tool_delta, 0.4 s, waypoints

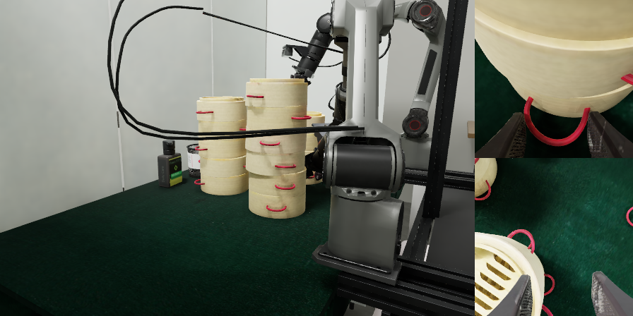R 168 45 1093, -46 89 -1, -1 0 100, 41. L 200 257 921, -23 69 69, 95 2 30, 41. Camera 289, 0 22 98, 100 0 0

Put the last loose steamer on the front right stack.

R479652571476496549501 L500500500500500500459
